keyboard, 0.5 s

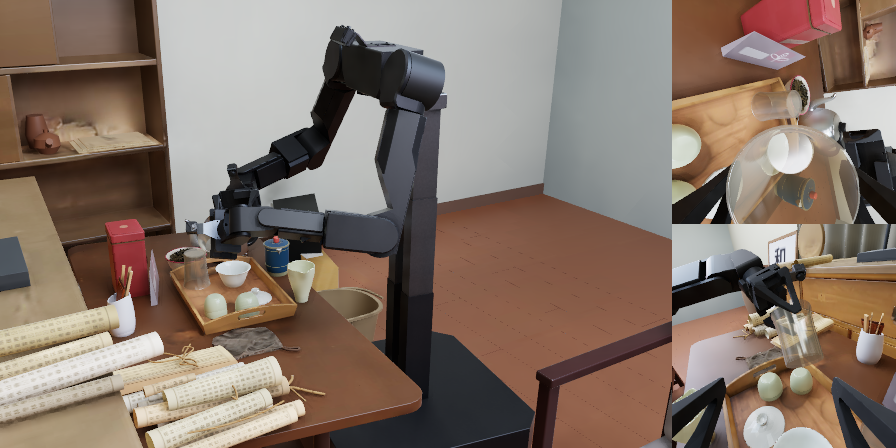R -277 618 1789, -3 6 -100, -99 14 4, 84. L -303 633 1620, -51 52 68, -6 -81 58, 76. Base. Camera 838, 0 34 94, 100 0 0

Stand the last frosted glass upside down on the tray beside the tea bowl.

R> d31 r20 w3 k19 q6 j3 L> d48 r24 w20 i20 q2 j2 x14
